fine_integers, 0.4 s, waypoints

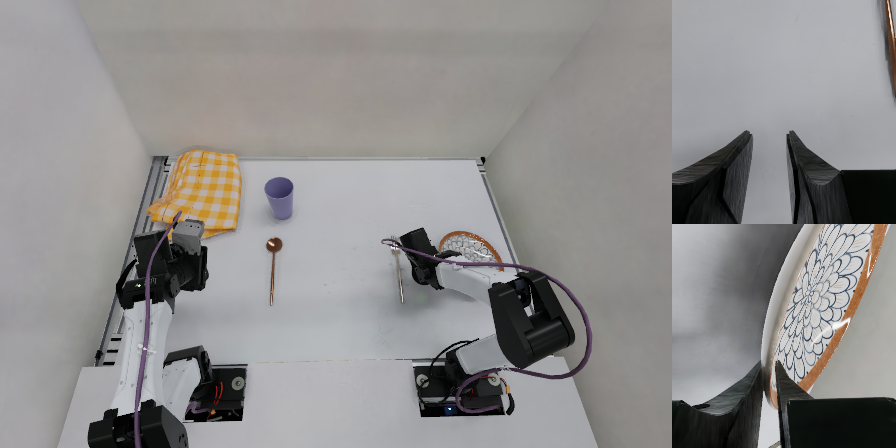R 262 -331 53, 49 -50 -72, 39 -61 69, 8. L 230 317 138, 70 -12 -71, -17 -99 0, 26. Camera -192 15 950, 57 -3 -82, -2 -100 2
26209,-33071,5264,23006,7400,4387,753,23024,31744,13847,28288,-2432,11720,2620

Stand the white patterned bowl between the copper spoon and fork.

26564,-33765,6660,22323,7156,4447,0,23024,31749,13867,28289,-2446,11725,2624
